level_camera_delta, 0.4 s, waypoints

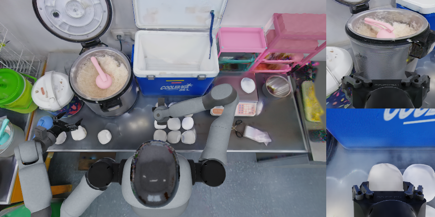R 2 1267 446, 0 90 43, 100 0 0, 77. L -483 1023 318, 29 57 76, 93 2 -37, 102. Camera 1308, 1 94 33, 100 -1 0

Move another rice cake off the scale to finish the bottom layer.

R501525497499501500490 L500500500500500500501
